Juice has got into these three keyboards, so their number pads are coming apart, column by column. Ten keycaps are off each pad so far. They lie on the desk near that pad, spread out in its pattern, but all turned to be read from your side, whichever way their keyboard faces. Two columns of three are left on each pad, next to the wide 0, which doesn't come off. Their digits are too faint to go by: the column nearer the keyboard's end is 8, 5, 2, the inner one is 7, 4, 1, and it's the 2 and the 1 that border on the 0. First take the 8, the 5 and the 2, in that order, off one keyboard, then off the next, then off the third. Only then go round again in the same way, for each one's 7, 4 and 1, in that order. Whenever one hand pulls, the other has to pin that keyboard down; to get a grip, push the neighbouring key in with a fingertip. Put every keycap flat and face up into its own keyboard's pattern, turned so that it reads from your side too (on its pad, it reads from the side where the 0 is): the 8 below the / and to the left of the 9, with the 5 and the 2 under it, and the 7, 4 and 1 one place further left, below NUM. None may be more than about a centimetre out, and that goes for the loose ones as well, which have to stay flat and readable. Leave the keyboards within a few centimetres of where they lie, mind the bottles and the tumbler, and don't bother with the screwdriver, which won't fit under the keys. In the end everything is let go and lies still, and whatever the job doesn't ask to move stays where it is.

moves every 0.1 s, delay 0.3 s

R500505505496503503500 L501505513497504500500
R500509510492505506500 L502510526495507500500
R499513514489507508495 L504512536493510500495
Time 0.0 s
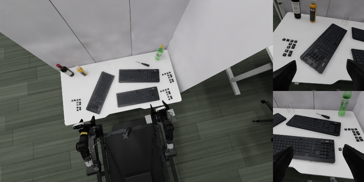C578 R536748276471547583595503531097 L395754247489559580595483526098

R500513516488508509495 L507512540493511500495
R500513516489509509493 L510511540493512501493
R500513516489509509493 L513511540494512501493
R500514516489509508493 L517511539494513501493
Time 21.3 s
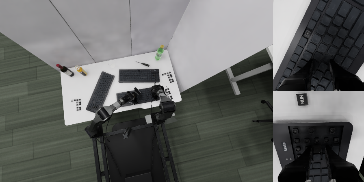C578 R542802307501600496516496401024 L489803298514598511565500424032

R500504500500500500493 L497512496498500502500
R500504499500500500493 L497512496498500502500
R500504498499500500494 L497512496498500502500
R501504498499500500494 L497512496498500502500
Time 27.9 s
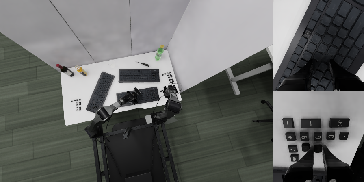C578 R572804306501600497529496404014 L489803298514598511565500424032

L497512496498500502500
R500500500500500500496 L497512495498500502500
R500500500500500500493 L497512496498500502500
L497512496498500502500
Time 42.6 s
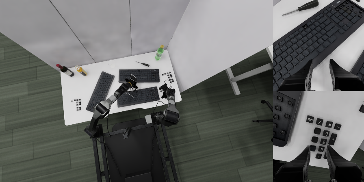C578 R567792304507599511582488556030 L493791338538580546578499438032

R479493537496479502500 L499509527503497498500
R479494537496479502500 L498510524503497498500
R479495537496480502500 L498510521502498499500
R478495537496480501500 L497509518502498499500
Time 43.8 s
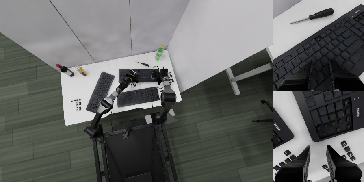C578 R553790338502600501528498596030 L494799354540574555581499442032

R485500519499490502500 L496508504499499501500
R486501515499492502500 L496508504
R487502513498493502500 L495510503
R488501511499494502500 L495510502
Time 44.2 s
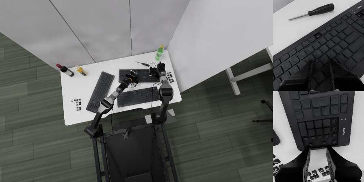C578 R548792350502600499511501599030 L494802354539574554581499442032

R489501509499494502500 L494511502
R489500508499495502500 L494512501
R489499509499495502500 L494513501498499502500
R490500506499497502500 L494514501497499502500
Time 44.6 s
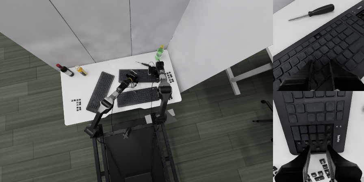C578 R547795353502600498506502600030 L494802354540574554581499442032

R492502503 L493515500497499502500
R493503501 L493515500497499502500
R493502502 L493516499497499502500
R493500502 L493516499497499502500
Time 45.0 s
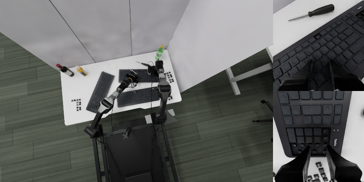C578 R546796355502600496502504600030 L494803355540574555581499442032

R493499501 L492516499497499503500
R493498501 L493516499497499503500
R493497501 L493516499497499502500
R493497501 L493516499497499502500
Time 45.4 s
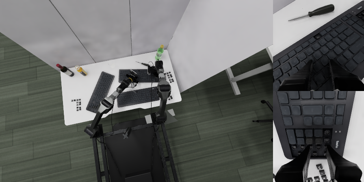C578 R546798354502600495502505600030 L494803355540574555581499442032

R493497501 L493515499497499502500
R494497501 L493514499497499502500
R496498501 L494513499497499502500
R498498501 L496512498497499502500
R499498501 L496512498497499502500
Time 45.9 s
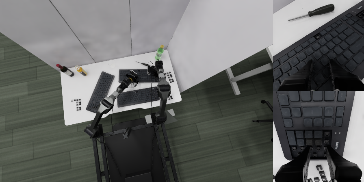C578 R545798354501600495502505600030 L494803355540574555581499442032

R500498501 L495511497497500502500
R500498501 L496510497
R500498501 L496509498
R500498501 L496508498
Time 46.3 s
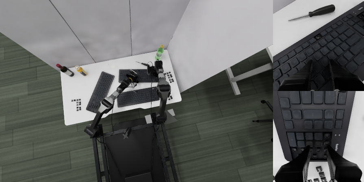C578 R545798354500600495501505600030 L495803355540573555582499442032

R500498501 L497508498
R500498501 L497508498
L497508498
L497507498
L497507498
L497507498
L497507498
L497508498
L497507498
R500502501 L497507498
R500504501 L496508498
R500506501 L497507498
R500508501 L497508498
R500509500 L497507498
R500511499 L497507498
R500513498 L497507498
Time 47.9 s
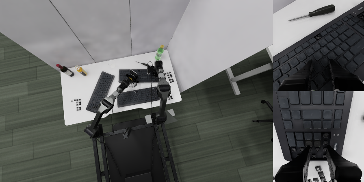C578 R545798355500600496501504600030 L495803355540573555582499442032

R501514497 L497508498
R501514495 L497507498
R501514493 L497507498
R501514492 L497507498
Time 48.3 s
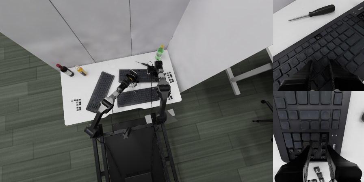C578 R544799356500600498501502600030 L495803355540573555582499442032

R501514493 L497508498
R501512494 L497507498
R501510494 L497507498
R501509494 L497507498
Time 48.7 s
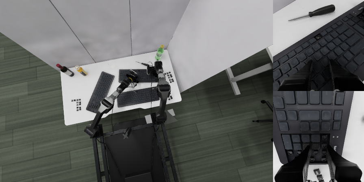C578 R544800356500600498501502600030 L495803355540573555582499442032

R501509494 L496508498
R501508495497500499495 L497508498
R501508495497500499495 L497507498
R501507495498500499493 L497507498
R501505496499500499493 L497507498
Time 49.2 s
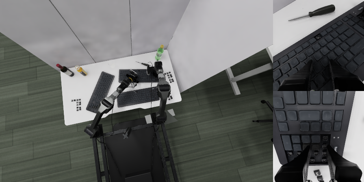C578 R544801355500600498501502600028 L495803355540573555582499442032

R501504497499499500493 L497507498
R501503498499499500493 L497508498
R500503499499500500493 L497508498
R501503499499500500493 L497507498
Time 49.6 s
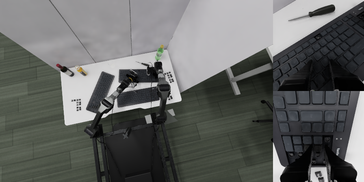C578 R544802355500600497501503600020 L495803355540573555582499442032

R501503500500500500494 L497507498
R500503500500500500495 L497508498
R500502500500500500495 L497507498
R501495500501500500507 L497508498
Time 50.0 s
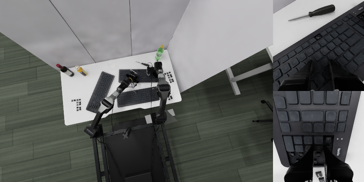C578 R544802354500600496501504600014 L495803355540573555582499442032

R500488501 L497507498
R500484501502500500500 L497507498
R500481500 L497507498
R500482501503500500500 L497508498
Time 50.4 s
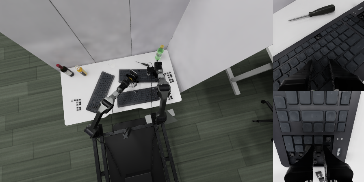C578 R544802354500600496501504600014 L495803355540573555582499442032

R500482502503500500500 L497507498
R500482502 L497507498
R500482502 L496508498
R500482502 L497507498
R500482502 L497507498
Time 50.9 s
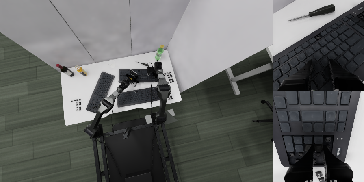C578 R544802354500600497501503600014 L495803355540573555582499442032

R500484501 L497507498
R500486501 L497508498
R500495501 L497507498
R500503501 L497507498
R500504501 L497508498
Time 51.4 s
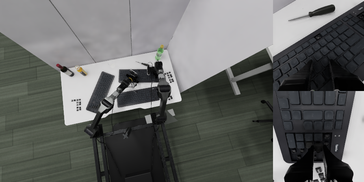C578 R544796354500600500501500600014 L495803355540573555582499442032

R500504501 L497508498
R500505500 L497507498
R500504500 L497507498
R500502500 L497507498
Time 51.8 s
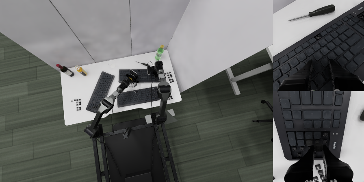C578 R544796355500600500501500600014 L495803355540573555582499442032

L497507498
L497508498
L497507498
R513498499500497500500 L497507498
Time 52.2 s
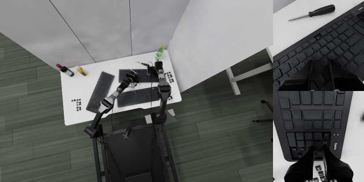C578 R544797355500600499501501600014 L495803355540573555582499442032

R525495498500494499500 L497508498
R535495496500492499500 L497508498
R542495495500493499500 L496507498
R543496493499492499500 L497507498
R542497492499492499500 L497508498
R540499492499492499500 L497508498
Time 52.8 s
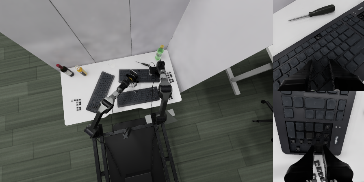C578 R551797354500600499494501600014 L495803355540573555582499442032

R537499492499492499500 L497507498
R528499493499494500500 L497507498
R523501494499495500500 L497507498
R520502496499496500500 L497507498
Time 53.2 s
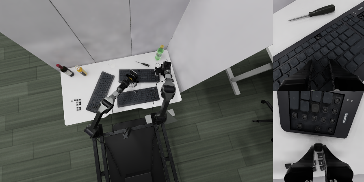C578 R566797353501600498484502599014 L495803355540573555582499442032

R518503496498497500500 L497508498
R516504497498497500500 L497508498
R514504497 L497507498
R511502497 L497507498
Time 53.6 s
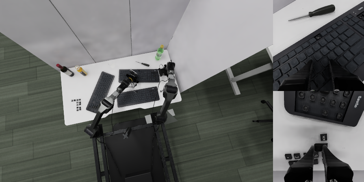C578 R572797352501600498479502598014 L495803355540573555582499442032

R507504497 L497507498
R504506497 L497508498
R503508498 L497508498
R503509498 L496508498
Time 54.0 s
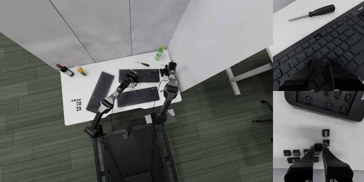C578 R576798352501600497477503597014 L495803355540573555582499442032

R503507498 L497507498
R503505497 L497507498
R503504497 L497508498
R503504497 L497508498
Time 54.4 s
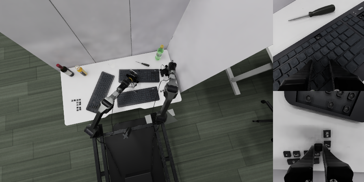C578 R576799351501600496477504597014 L495803355540573555582499442032

R503504497 L497507498
R503503497 L497507498
R503503497 L497507498
R502502498 L496508498
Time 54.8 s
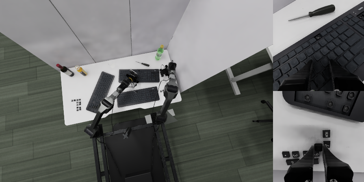C578 R576800352501600497477503597014 L495803355540573555582499442032

L497507498
L497507498
L497507498
L497508498
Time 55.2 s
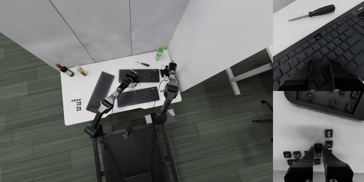C578 R576801351501600496477504597014 L495803355540573555582499442032

L497508498
R502502499 L497507498
R503504498 L497507498
R503506499 L497507498
R502506500 L497507498
R501506500 L497507498
R500505500 L497507498
R500504500 L497507498
R500504500 L497507498
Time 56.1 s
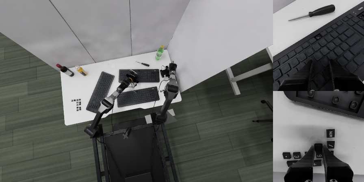C578 R577802350501600496477504597014 L495803355540573555582499442032

R500503500 L497507498
R500502500 L497508498
R500501500500500500514 L497508498
L497507498
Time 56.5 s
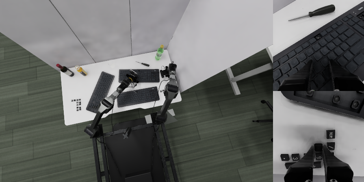C578 R577804351501600496477504597014 L495803355540573555582499442032

R500500500500500500496 L497507498
R500500500500500500493 L497507498
L497507498
L497507498
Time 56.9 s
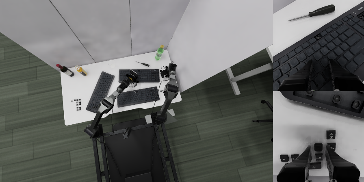C578 R577804351501600496477504597025 L495803355540573555582499442032

L497508498
L497507498
R500493500501500500500 L497507498
R500486500503500500500 L497507498
R489480500503503500500 L497508498
R478474501504507500500 L497508498
R467476501503509500512 L497507498
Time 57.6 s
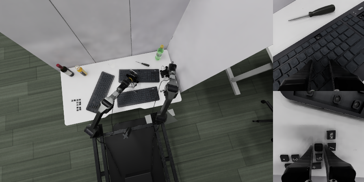C578 R577804350501600496477504597019 L495803355540573555582499442032

R459480501502509501512 L497507498
R456486500500509501506 L497507498
R456490498499509502500 L497507498
R457493497498509502500 L497507498
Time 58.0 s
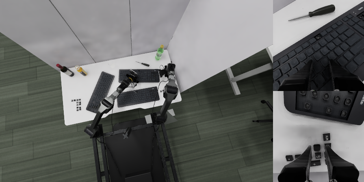C578 R571798351502600500483500598027 L495803355540573555582499442032

R460494497498508501500 L497507498
R470495498498507501500 L497507498
R475496498498506501500 L497507498
R478497499499505501500 L497508498
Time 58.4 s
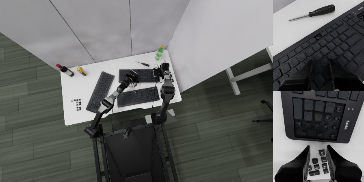C578 R556796351501600499492501600030 L495803355540573555582499442032

R479498500499504501500 L497507498
R481498500499504501500 L497507498
R484498500499504501500 L497508498
R487497501500503501500 L497507498
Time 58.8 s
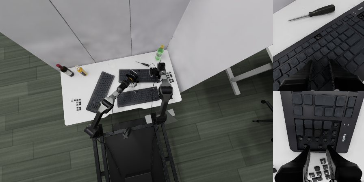C578 R550796350501600497496503600030 L495803355540573555582499442032

R490499502 L497507498
R493502502 L497507498
R494505502 L497507498
R495505502 L497507498
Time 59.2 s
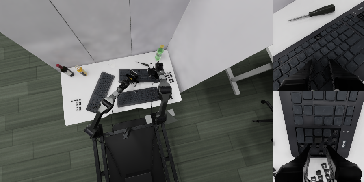C578 R546797350501600496499504600030 L495803355540573555582499442032

R495503502 L497508498
R495502501 L497508498
R495500501 L497507498
R495500501 L497507498
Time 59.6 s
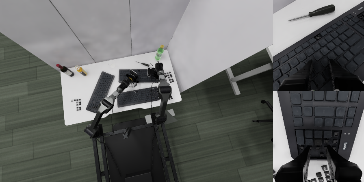C578 R546798350501600496499504600030 L495803355540573555582499442032

R495500501 L497507498
R495499501 L497507498
R495499501 L497507498
R497499501 L496508498
R498499501 L497507498
L497508498
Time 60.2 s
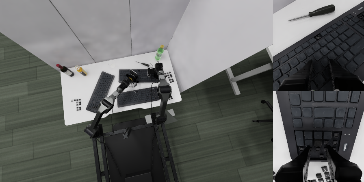C578 R545799350501600496499504600030 L495803355540573555582499442032

L497508498
L497507498
L497507498
R500502501 L497507498
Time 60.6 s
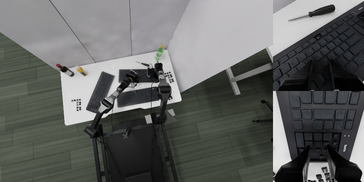C578 R545799350500600496500504600030 L495803355540573555582499442032

R500504501 L497507498
R500506501 L497507498
R500507500 L496507498
R500508498 L497507498
R500508498 L497508498
R500508496 L497508498
R500508495 L497507498
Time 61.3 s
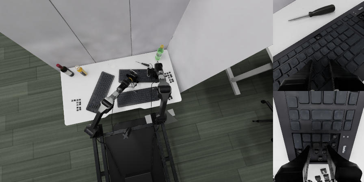C578 R545800351500600497500503600030 L495803355540573555582499442032

R500508495 L496508498
R500507495 L497508498
R501506495 L497507498
R501505495 L497507498
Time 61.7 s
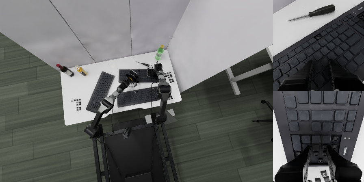C578 R544802351500600497500503600030 L495803355540573555582499442032

R501505495 L497507498
R500505495 L496508498
R500505495498501499495 L497508498
R500504495498501499495 L497507498
R500504496498500500493 L497508498
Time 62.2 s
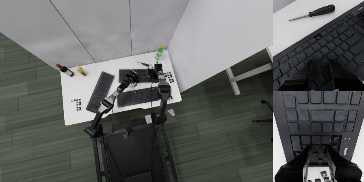C578 R544802351500600498500502600030 L495803355540573555582499442032

R500504497498500500493 L497507498
R501504498499500500493 L497507498
R500503500499500500493 L497507498
R500503501500500500493 L496508498
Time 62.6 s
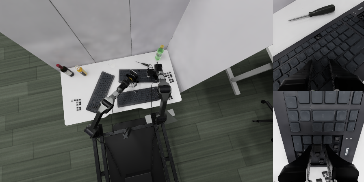C578 R544802350500600497501503600023 L495803355540573555582499442032

R501503501500500500493 L497508498
R501503501500500500494 L497507498
R501504500500500500494 L497507498
R501503500500500500495 L497507498
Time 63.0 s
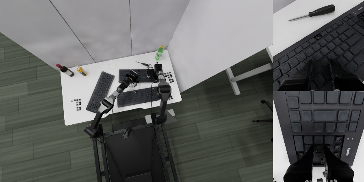C578 R544802349500600496501504600014 L495803355540573555582499442032

R501503500500500500495 L497507498
R500496501501500500507 L497507498
R500488501 L497507498
R500485501502500500500 L497507498
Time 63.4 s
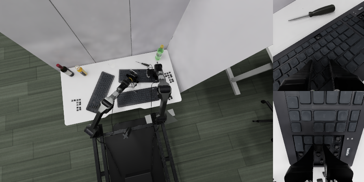C578 R544802349500600497501503600014 L495803355540573555582499442032

R500481501503500500500 L497508498
R500482502503500500500 L497507498
R500483502503500500500 L497507498
R500483502 L496508498
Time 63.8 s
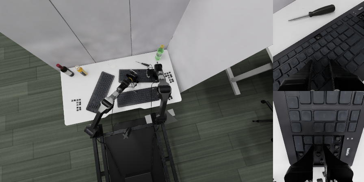C578 R544802349500600497501503600014 L495803355540573555582499442032

R500483502 L497507498
R500483502 L497507498
R500483502 L497508498
R500484502 L497508498
R500486502 L497507498
R500490502 L497507498
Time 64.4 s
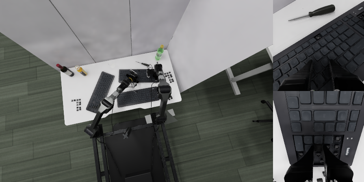C578 R544802349500600497501503600014 L495803355540573555582499442032

L497508498
R500503501 L497507498
R500503501 L497507498
R500503501 L497507498
